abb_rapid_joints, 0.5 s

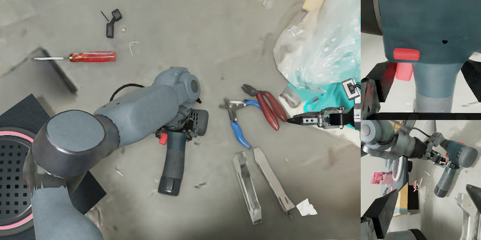R joints -44 14 -42 85 100 -14 -52, 323 -234 252, 31 88 -36, 20 -43 -88, 83. L joints 0 -87 95 -51 -141 42 -36, 399 18 24, -14 7 -99, -37 -93 -1, 70. Camera 141 76 1336, 22 -7 -97, -28 -96 0
T_ROB_R: MoveAbsJ [-44.3,14.3,-41.5,85.4,99.8,-14.5,-51.5], vmax, fine, tool0;
T_ROB_R: g_MoveTo 83.1;
T_ROB_L: MoveAbsJ [-0.3,-87.0,94.9,-51.0,-140.8,41.9,-35.7], vmax, fine, tool0;
T_ROB_L: g_MoveTo 70.3;

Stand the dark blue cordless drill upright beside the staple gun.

T_ROB_R: g_MoveTo 83.7;
T_ROB_L: MoveAbsJ [-3.2,-84.9,94.2,-56.8,-143.4,40.8,-39.0], vmax, fine, tool0;
T_ROB_L: g_MoveTo 29.3;
